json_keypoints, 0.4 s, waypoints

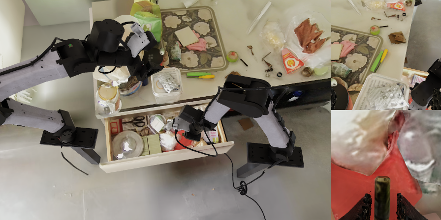R 107 -74 276, 1 26 -97, 100 -8 -1, 26. L 198 81 722, 42 -77 -49, -88 -47 -1, 89. Camera -261 19 1340, 41 2 -91, 9 -100 2
{"right": {"points": [105.8, -104.7, 392.4, 84.2, -72.0, 276.7, 130.4, -75.9, 276.2]}, "left": {"points": [147.5, 173.5, 780.9, 149.6, 55.7, 721.9, 245.5, 107.2, 722.8]}}

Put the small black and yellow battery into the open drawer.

{"right": {"points": [107.7, -100.7, 392.5, 86.9, -67.1, 276.7, 133.6, -71.5, 276.6]}, "left": {"points": [147.6, 173.6, 780.9, 149.5, 55.6, 722.0, 245.9, 107.6, 722.8]}}
